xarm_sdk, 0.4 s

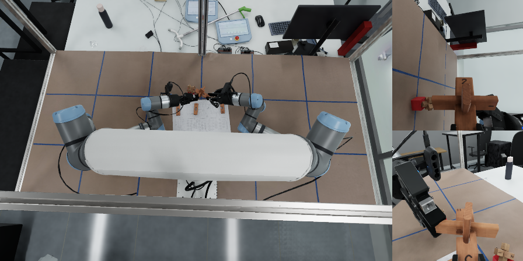R 456 -58 325, 31 81 -50, 91 -40 -8, 27. L 441 21 337, 27 -93 -25, -2 -26 97, 28. Camera -181 -4 1635, 30 1 -95, 3 -100 -1
right.set_servo_cartesian([456.1, -57.7, 325.3, -170.6, -59.2, 58.3])
right.set_gripper_position(263)
left.set_servo_cartesian([440.8, 21.1, 337.5, 104.3, -5.1, 14.8])
left.set_gripper_position(266)

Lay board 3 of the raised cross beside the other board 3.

right.set_servo_cartesian([455.0, -58.7, 325.4, -171.0, -58.9, 58.6])
right.set_gripper_position(3)
left.set_servo_cartesian([440.9, 21.3, 337.5, 104.3, -5.2, 14.8])
left.set_gripper_position(392)
